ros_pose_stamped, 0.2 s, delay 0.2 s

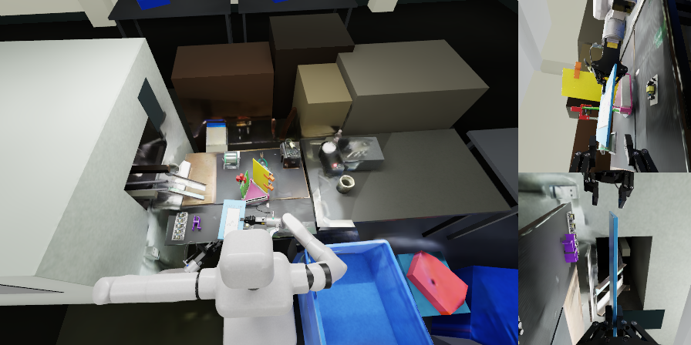R 347 54 127, 13 99 1, 1 -1 100, 4. L 227 188 128, 69 -72 -2, -15 -12 -98, 35. Camera -110 -30 1330, 53 -2 -85, -6 -100 -2
right_pose: {position: {x: 0.3466, y: 0.0541, z: 0.1270}, orientation: {x: 0.050, y: 0.701, z: 0.710, w: 0.044}}
right_gripper: {position: 0.0036}
left_pose: {position: {x: 0.2270, y: 0.1879, z: 0.1283}, orientation: {x: -0.328, y: 0.632, z: -0.674, w: 0.196}}
left_gripper: {position: 0.0354}

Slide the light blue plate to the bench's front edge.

right_pose: {position: {x: 0.3586, y: 0.0134, z: 0.1296}, orientation: {x: -0.004, y: 0.708, z: 0.706, w: -0.002}}
right_gripper: {position: 0.0000}
left_pose: {position: {x: 0.2482, y: 0.1854, z: 0.1301}, orientation: {x: -0.440, y: 0.561, z: -0.701, w: 0.012}}
left_gripper: {position: 0.0359}
